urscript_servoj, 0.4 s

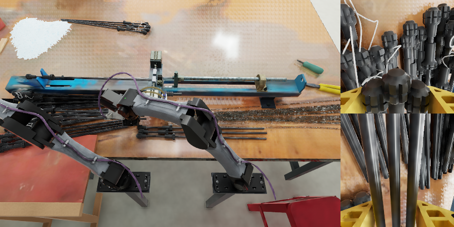R joints 65 132 116 -59 19 -28, 264 207 74, 39 8 -92, 92 -2 39, 35. L joints 67 138 129 -61 17 -28, 260 713 91, 39 18 -90, 92 0 40, 54. Camera -173 40 854, 50 1 -87, 1 -100 0
servoj([1.1347, 2.3125, 2.0283, -1.0294, 0.3293, -0.4807]) # right
rq_move(158) # right
servoj([1.1616, 2.4114, 2.2534, -1.0704, 0.2915, -0.4943]) # left
rq_move(107) # left

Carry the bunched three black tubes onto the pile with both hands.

servoj([1.0737, 2.5604, 2.4056, -1.1384, 0.2887, -0.6138]) # right
rq_move(161) # right
servoj([1.1541, 2.5966, 2.4998, -1.1162, 0.2818, -0.5658]) # left
rq_move(215) # left
